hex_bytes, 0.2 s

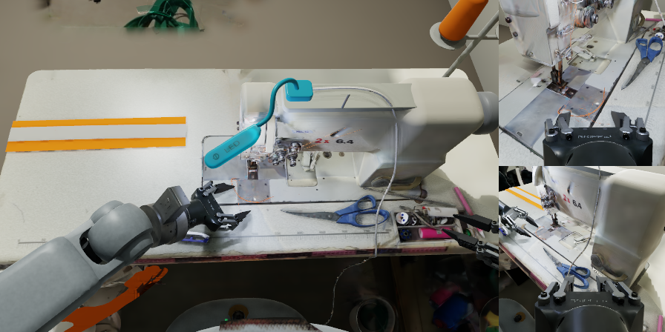R 394 588 162, -56 62 56, 71 0 70, 36. L 15 741 255, 67 61 43, 54 0 -84, 68. Camera 756, 4 91 41, 100 -5 0

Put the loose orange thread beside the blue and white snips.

800800800800800800A4A7F980783B800800800558
